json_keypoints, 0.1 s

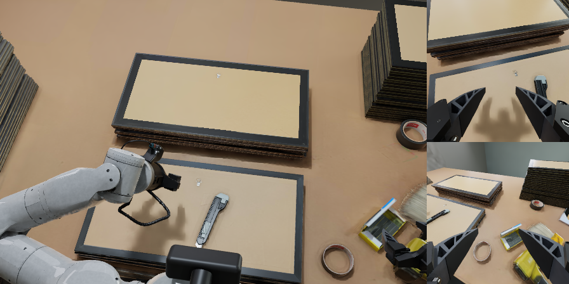R 252 -411 259, 76 31 -58, 37 -93 0, 80. L 354 165 157, 47 -16 -87, -23 -97 5, 69. Camera -113 -44 1098, 53 9 -84, 16 -99 0
{"right": {"points": [161.6, -447.9, 327.9, 233.7, -364.5, 258.9, 271.2, -457.2, 258.4]}, "left": {"points": [296.7, 184.2, 260.6, 343.1, 121.7, 159.1, 363.9, 207.8, 154.4]}}

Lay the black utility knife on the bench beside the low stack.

{"left": {"points": [269.3, 103.3, 250.8, 307.6, 48.7, 142.0, 328.1, 132.8, 141.5]}}
